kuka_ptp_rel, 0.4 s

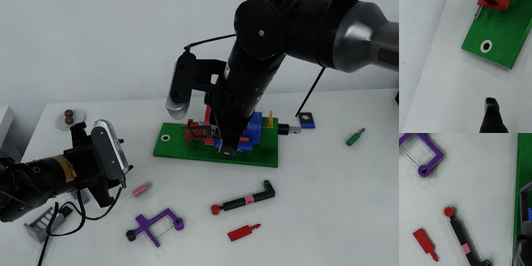R joints 41 111 -96 2 60 -44, 351 9 174, 22 25 -94, 97 -15 19, 4. L joints -3 102 -34 45 -35 27, 383 189 85, 73 -42 -55, -68 -32 -66, 43. Camera -12 20 547, 69 4 -72, 0 -100 -5

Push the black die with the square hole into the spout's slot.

R: PTP_REL {A1 6.13, A2 6.67, A3 -7.31, A4 -18.40, A5 2.22, A6 -11.98}
R: GRIP(0.0)
L: PTP_REL {A1 8.81, A2 8.00, A3 -3.26, A4 15.64, A5 -15.61, A6 21.84}
L: GRIP(43.7)
